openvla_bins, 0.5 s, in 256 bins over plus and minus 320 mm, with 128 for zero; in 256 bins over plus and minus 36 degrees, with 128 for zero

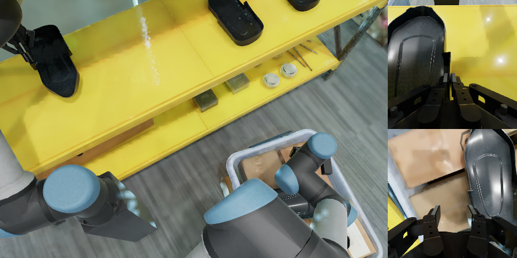R 359 155 1098, 0 39 92, -3 92 -39, 42. L -592 -258 1071, 31 81 49, -88 45 -18, 4. Camera 1004, 0 -38 -92

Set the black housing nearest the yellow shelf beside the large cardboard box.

123 137 130 128 120 108 127 128 128 128 128 128 128 0
